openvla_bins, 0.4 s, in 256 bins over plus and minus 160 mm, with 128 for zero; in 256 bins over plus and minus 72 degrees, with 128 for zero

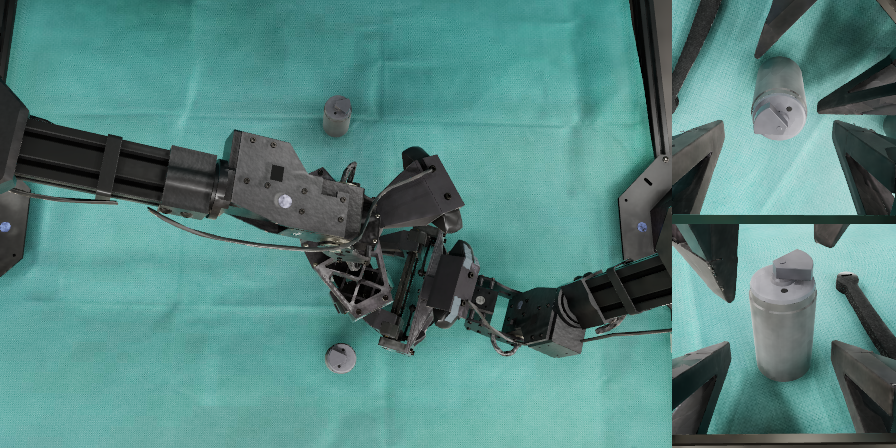R 13 57 777, -94 -25 25, 30 -93 22, 56. L 0 35 721, 0 21 98, 45 87 -19, 60. Camera 794, 5 -22 -98

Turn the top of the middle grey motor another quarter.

116 125 131 127 127 130 161 128 130 137 128 126 128 190
